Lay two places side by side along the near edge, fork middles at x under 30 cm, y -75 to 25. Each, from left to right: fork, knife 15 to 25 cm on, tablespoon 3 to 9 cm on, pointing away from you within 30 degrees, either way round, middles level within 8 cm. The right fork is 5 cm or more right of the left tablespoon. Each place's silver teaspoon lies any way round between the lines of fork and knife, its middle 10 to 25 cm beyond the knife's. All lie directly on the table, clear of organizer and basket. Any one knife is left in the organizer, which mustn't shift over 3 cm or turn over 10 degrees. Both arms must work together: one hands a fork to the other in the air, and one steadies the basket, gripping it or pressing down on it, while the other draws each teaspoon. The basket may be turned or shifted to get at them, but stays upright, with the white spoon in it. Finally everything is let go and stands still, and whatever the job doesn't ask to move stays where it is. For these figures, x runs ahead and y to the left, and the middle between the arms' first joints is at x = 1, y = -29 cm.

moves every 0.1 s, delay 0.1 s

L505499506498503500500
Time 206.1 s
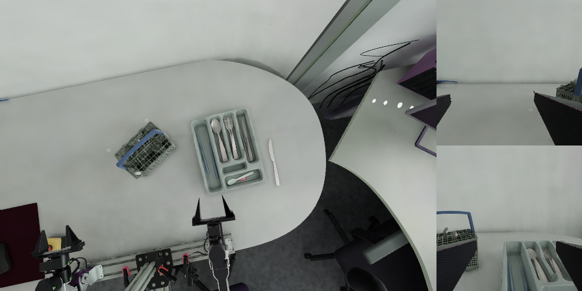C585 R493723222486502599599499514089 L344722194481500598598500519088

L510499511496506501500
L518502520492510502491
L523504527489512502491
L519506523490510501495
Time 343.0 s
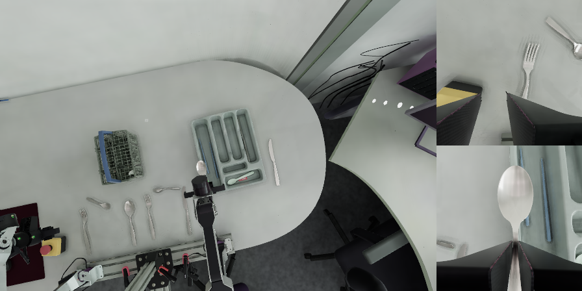C585 R484750232492594533598501520007 L326744184502600491597500525025

R493501475
R493501476500500499494
R491502470
R487502463
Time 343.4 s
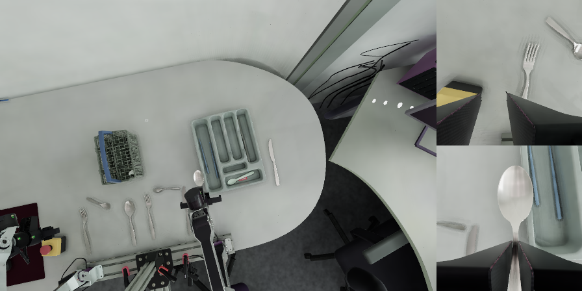C585 R481751221493594533598501518007 L326744184502600491597500525025

R493501476
R494507478
R492514473501501500494
R491517470
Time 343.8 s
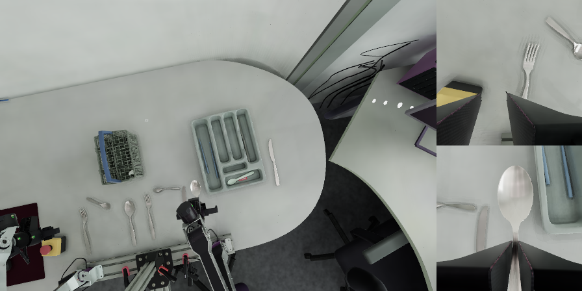C585 R477753211493594533598501517007 L326744184502600491597500525025

R495521482
R498524493
R501524497
R502521497
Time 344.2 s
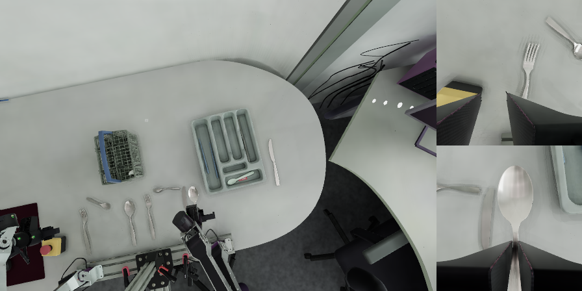C585 R475760205492594534598502519007 L326744184502600491597500525025

R502517497
R501513498
R501511498
R501510499
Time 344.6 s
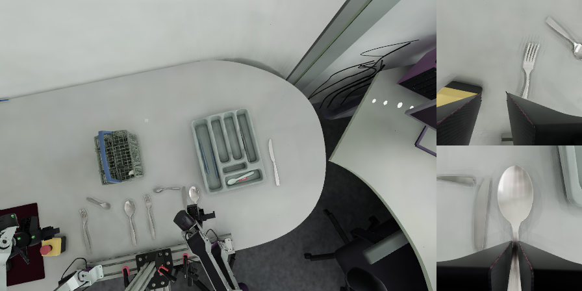C585 R475766204492594534598501519007 L326744184502600491597500525025

R501509499
R501509499
R501509499
R502506499
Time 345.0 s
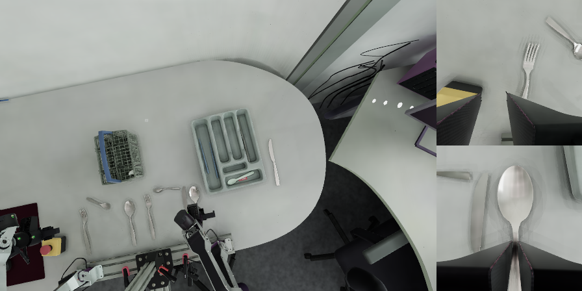C585 R475769204492594534598501519007 L326744184502600491597500525025

R502503499
hold
hold
hold
R500501500499501500518
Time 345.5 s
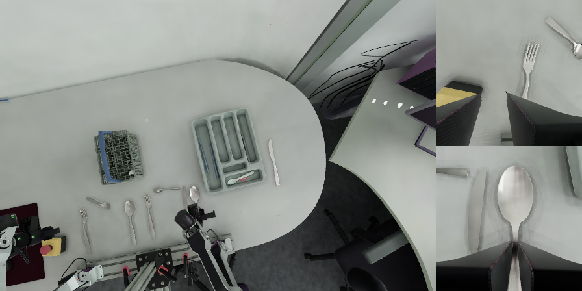C585 R475770204492594534598501519007 L326744184502600491597500525025

R500501500499500500518
R500500500500500500513
hold
hold
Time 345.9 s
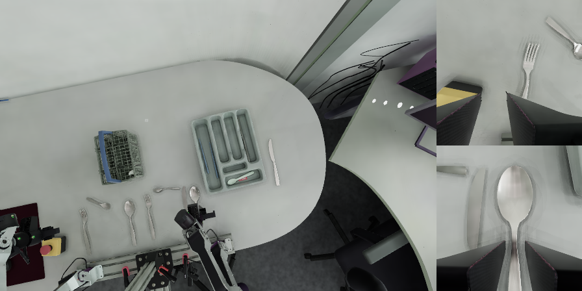C585 R475771204493594533598501519023 L326744184502600491597500525025

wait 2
R500488501
R500477500
R501458504
R504446506
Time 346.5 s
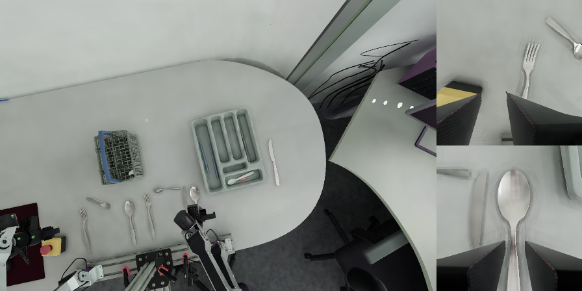C585 R476766203494595532598500519023 L326744184502600491597500525025

R514456513501501502500
R523472517
R532484516
R534492515499503501500
